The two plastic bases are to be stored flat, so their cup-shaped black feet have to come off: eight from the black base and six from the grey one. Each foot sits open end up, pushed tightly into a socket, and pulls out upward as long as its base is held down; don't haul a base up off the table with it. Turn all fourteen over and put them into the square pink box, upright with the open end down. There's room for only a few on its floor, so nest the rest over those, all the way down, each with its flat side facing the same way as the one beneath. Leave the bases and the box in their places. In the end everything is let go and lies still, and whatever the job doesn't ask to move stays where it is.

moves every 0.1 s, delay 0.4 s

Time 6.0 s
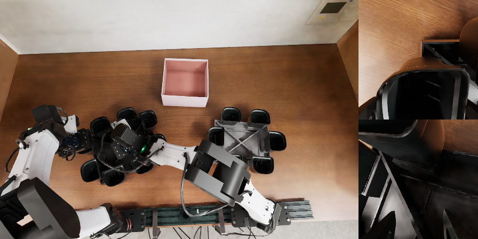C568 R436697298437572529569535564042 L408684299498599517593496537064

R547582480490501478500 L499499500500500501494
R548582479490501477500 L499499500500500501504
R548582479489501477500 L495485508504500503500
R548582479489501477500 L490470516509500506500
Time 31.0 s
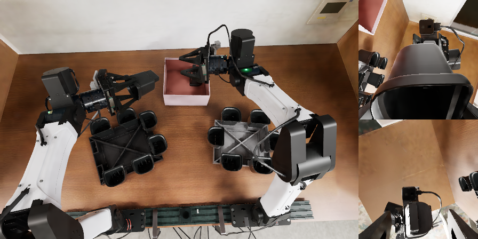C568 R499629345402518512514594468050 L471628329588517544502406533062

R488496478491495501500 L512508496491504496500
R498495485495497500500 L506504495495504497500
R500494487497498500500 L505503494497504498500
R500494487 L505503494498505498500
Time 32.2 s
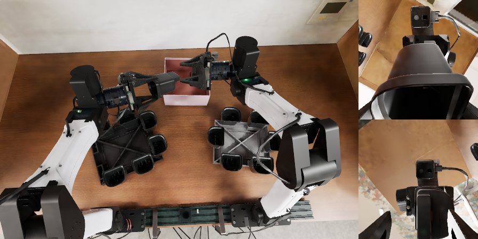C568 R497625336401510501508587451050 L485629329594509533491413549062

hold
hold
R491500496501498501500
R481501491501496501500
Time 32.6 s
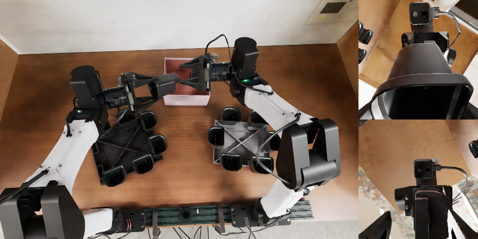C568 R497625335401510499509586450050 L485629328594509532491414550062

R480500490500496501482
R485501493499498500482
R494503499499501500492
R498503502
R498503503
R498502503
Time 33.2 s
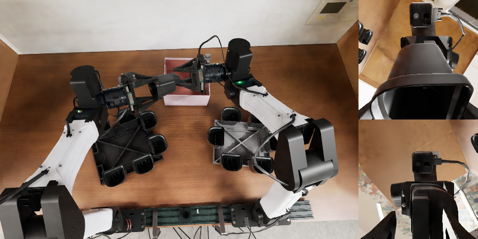C568 R492624331401509495510587452037 L485629328594509532491414549062

R498501503
R498501503
R499502502
R499502501
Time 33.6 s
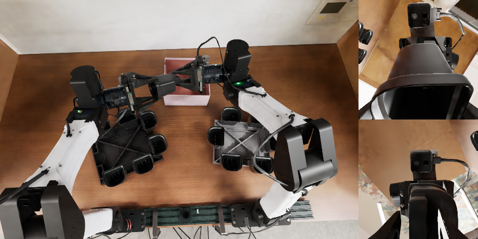C568 R491624331401509494510587451032 L485629328594509532491414549062

hold
hold
hold
R500501500499499500468
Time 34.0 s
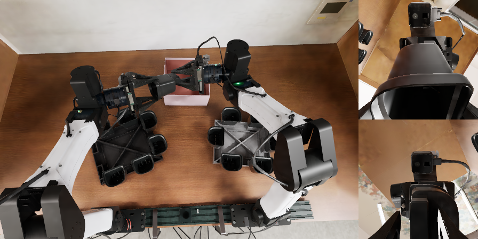C568 R491624331400509495510587452032 L485629328594509532491413549062

R500501500499499500468
R500500500500499500489
R500500500500499500489
R500500500500499500489
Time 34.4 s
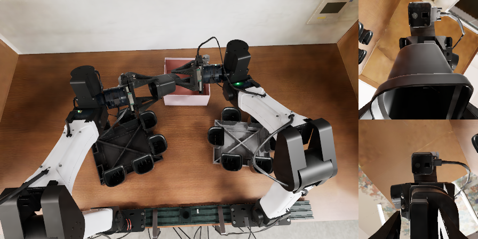C568 R491624332400509496510587452022 L485629328594509532491413549062

L500500500500500500514
L500500500500500500514
L500500500500500500509
R501499502
R501499502
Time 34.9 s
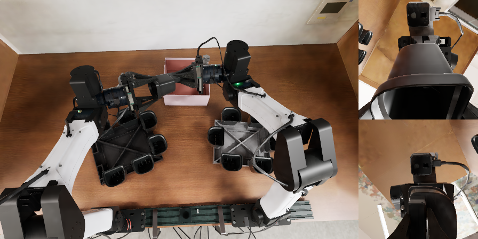C568 R491625332400509496510587452012 L485629328594509532491413549064

R501499503
R513496515503503500490 L489495493501498502521
R525493526505506499490 L478489486502496503521
R526488533512514492490 L473496478504490512511
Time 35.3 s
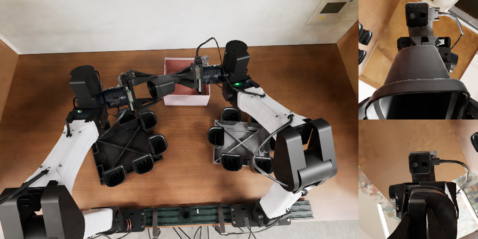C568 R490625331401509495510587451012 L485629328594509532491413549074

R524485535518521486490 L472505475505486519500
R518485531528522479490 L474521471505486528500
R517481528534521474490 L471533469504487533500
R517488526535517468490 L468540468504491536500
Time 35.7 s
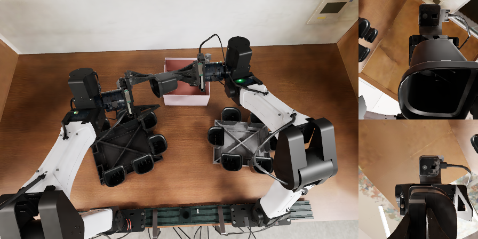C568 R493624334401511497511584447012 L482630325593513534492417556094

R515499526533514464490 L467541468503495539500
R513510526531509460490 L466541468502501540500
R515517527528506458490 L465541467500505541500
R516520529527503456490 L463538467499509541500
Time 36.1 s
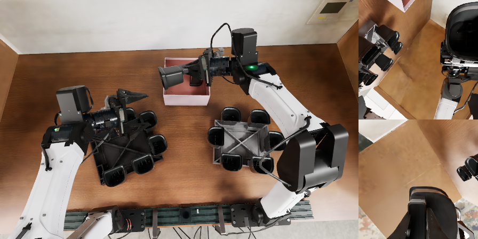C568 R497628342407533516521584450012 L475637312583537542505420560095

R518529530523501453490 L462536465498513541500
R518531528521498451490 L460532465497517540500
R519527528521496450490 L458529464495519540500
R521521525520493449490 L457524462493522539500
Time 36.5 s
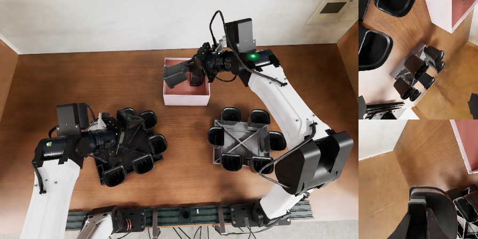C568 R499633346426560532550580466012 L467650298564567538534431564095

R524518523519492448490 L456520460491524538500
R526515519517491450490 L456519462490525535500
R527513515515491452490 L457519465488525532500
R524517511511494464490 L468525477491518523500
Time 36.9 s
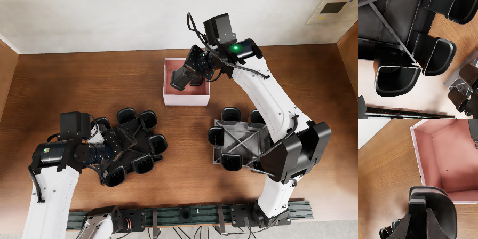C568 R502645351458582539583552480012 L455660285540589524566455560095

R520522508508497476490 L478529488494512515500
R517519505505500485490 L487521494497506509500
R515516499501501489490 L491510498498503505500
R510503500502501493490 L494503500500501504500
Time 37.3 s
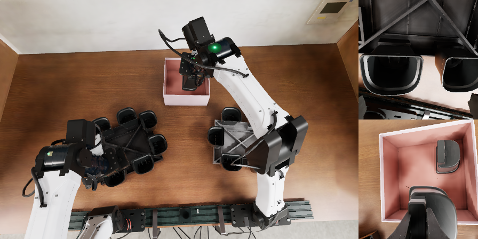C568 R508653353491588546599512496012 L444667273514599506588485544095

R508500501503501495490 L496502502
R507500500502501496490 L496502502
R506500500502501496490 L497502501
R505498499502501497490 L498501500
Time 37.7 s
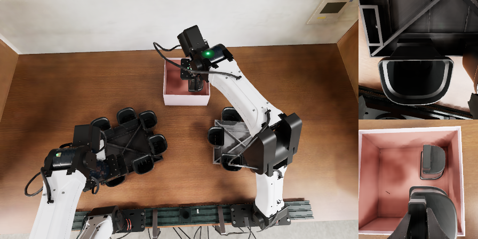C568 R512659355501587549600499498012 L441673270506600501592494538095

R504497499
R502495499
R501492500
R500491500
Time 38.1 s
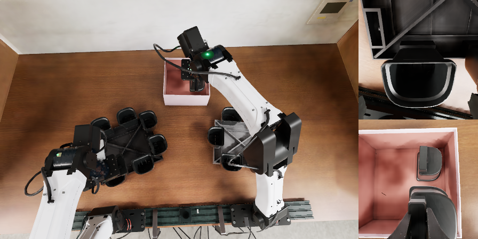C568 R513660355504587550600496498012 L440673270504600501593496537095

R499493500
R499497500
hold
hold
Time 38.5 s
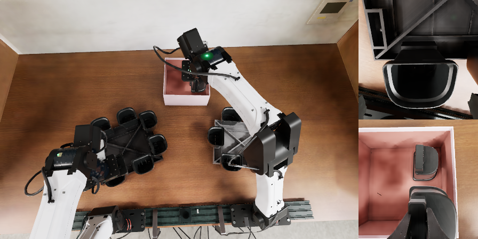C568 R514661355506586550600495497012 L440673270503600501593497537095

hold
hold
hold
R500505507498500501490 L500508501499500499500
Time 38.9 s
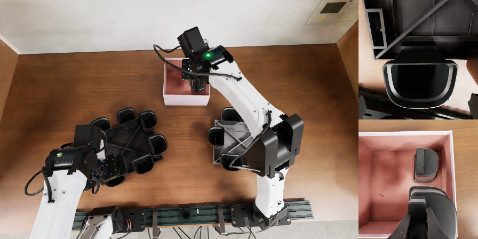C568 R514659355505585552600495497012 L440673270503600501593497538095

R501508513497499503490 L500516502
R503519509497499503490 L501523499
R505534501496499502490 L501526497
R507545497494499500490 L500521497
R507543494494499499490 L500516498
R505532499 L500508499
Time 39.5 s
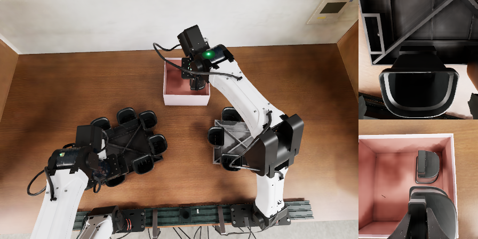C568 R513658356504585553600497498012 L439676271503600502593496538095

R505534499497500500490 L500504498
R506537498496500500490 L500502499
R506539498495500500490
R506542498494500499490
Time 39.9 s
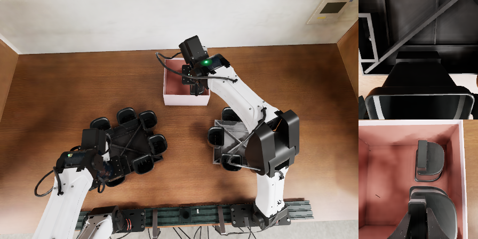C568 R513669356503586551600497499012 L440683271503600501593496538095

R505544500494500499490
R504540500495500499490
R503538498494500499490
R503529497495500499490
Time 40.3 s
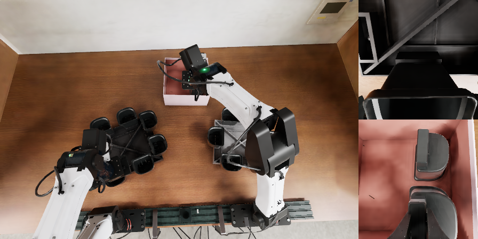C568 R513676356503586551600497499012 L440683271503600501592496538095

R501522498497500499490
R502522497496500499490
R504521497496500499490
R504520498496500499490
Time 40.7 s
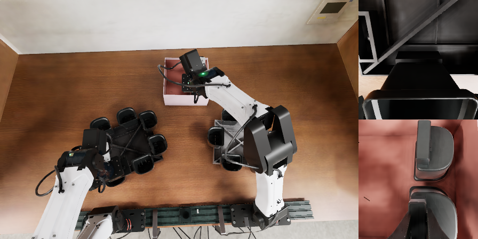C568 R513681357502585552600498499012 L440684271503600500592497538095

R504520498496500499490
R504518498496500499490
R504519498496500499490
R503518498496500499490
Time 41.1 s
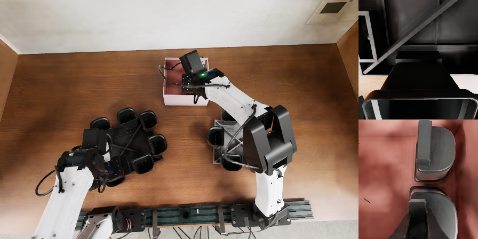C568 R513682357502585552600498499012 L440684271503600500593497538095

R501515497496500499490
R501509499
R501503500
hold
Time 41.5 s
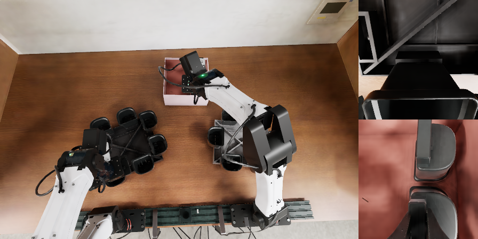C568 R513684357502586552600498499012 L440684271503600500593497537095

hold
R501500500500500500529
R501500500500500500529
R501500500500500500520
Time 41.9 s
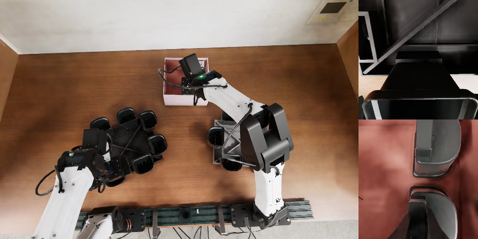C568 R513687356503587550600497500012 L440684271503600500593497537095

hold
hold
hold
R499461505504500502500
R498423510509500505500
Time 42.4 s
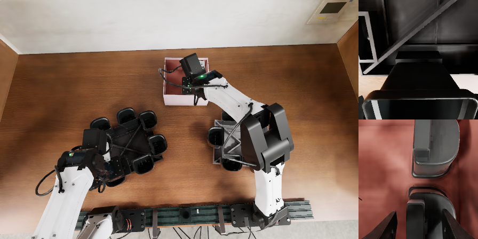C568 R513687356503587550600497499039 L440684271503600500593497537095

R486405504512497507500
R474394498516493508500
R462419474515485508495
R449450454513478507495
R448475436511473505492
R452488430510472504495
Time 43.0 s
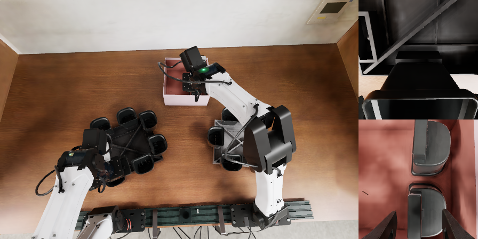C568 R514676355503587548600497500039 L440684271503600500593497537095

R456489430511470504492
R458485432512468505494
R457486432514464505492
R455490431515461505495
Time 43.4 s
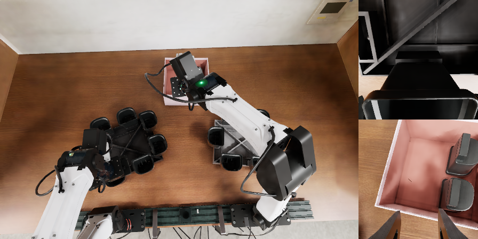C568 R499664342486580558598502522031 L440684271503600500593497537095

R453494431517457503492
R451495431519455503494
R452494430522452503495
R454494428524451504500
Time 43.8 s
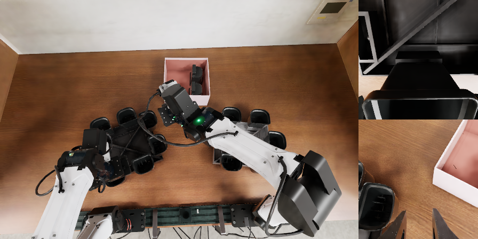C568 R486665322462571559585501553021 L440684271503600500593497537095

R464507436521457503500
R473521445517464501500
R485531464510477499500 L500500500501500500494
R493536478505487498500 L500500500501500500494
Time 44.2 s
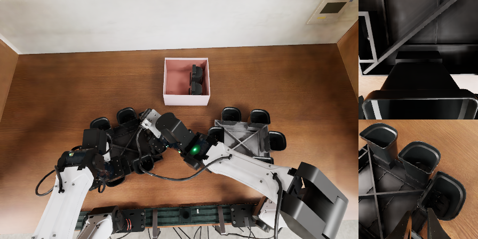C568 R471668303435559547553491584013 L440684271503600500593497537095

R500526487501493497500 L500499500501500500488
R502517489499496497500 L500499500501500500488
R506517489498497496500 L500499500501500500488
R510524488497498494500 L500499500501500501488
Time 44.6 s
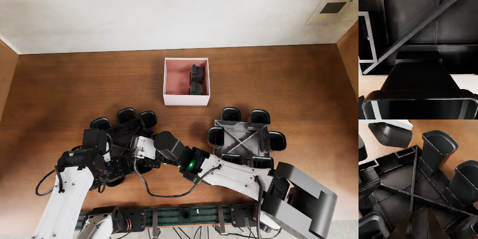C568 R463675292420551533524477594013 L440684271503600500593497537091

R522550483493499486500 L499499500500500501488
R534575478489500479500 L499499500500500501488
R533573479489500480500 L499499500500500501494
R531568480489500481500 L499499500500500501494
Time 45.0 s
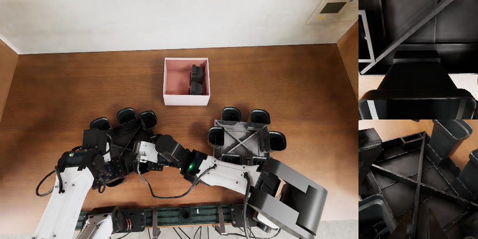C568 R465682290421554530520476595013 L440684271504600500593496537076

R531564480490500481500 L499499500500500501494
R531564479490499481500 L499499500500500501504
R531563479490499481500
R531563479490499481500
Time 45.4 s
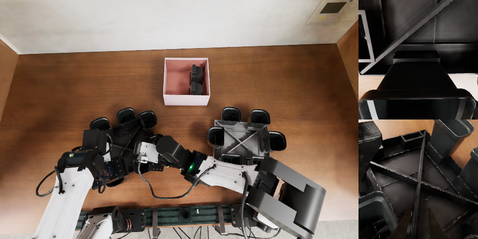C568 R465682290421553531520476595012 L440684271504600501593496537075

R531563479490500481500 L498499501
R531563479490500481500 L498499501
R531563479490500481500 L498488508504500501500
R531564479490499481500 L497477515508500502500
R531563479490499481500 L497468515509500502500
R531563479490499481500 L498463514508500501500
R531563479490500481500 L499460512507500500500
R531563479490500481500 L501462506503500499500
R531563479490500481500 L503457504503499497500
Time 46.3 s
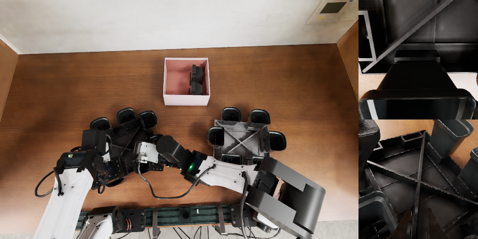C568 R464682290421553531520476595012 L440682271504600502593496537075

R531563479490499481500 L503451505505499495500
R505514491498498497500 L504464516515499492500
R479464503507497513500 L505480526525499488500
R484452500505497510500 L507486532530503487500
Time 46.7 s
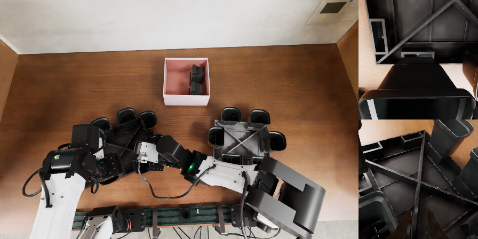C568 R464682290421553531520476595012 L439669272502600506593496537075

R489435497503497506500 L510488532530506487500
R497427515490505513500 L514487537529511487500
R499419537480513524500 L517486542530515487500
R509444551465519526511 L522487547529519486500
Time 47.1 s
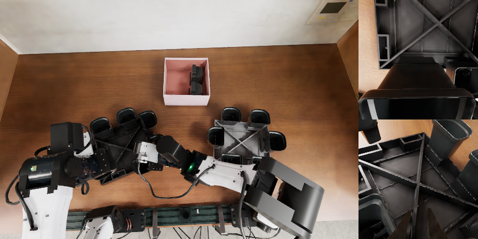C568 R464682291420552531521475595012 L437658278504597525591486539075

R516468553454521524511 L527488548527523485500
R518469548450519526513 L533486546526527485500
R519467545448518528508 L536485542525529485500
R523462542448516530511 L542486534524533485500
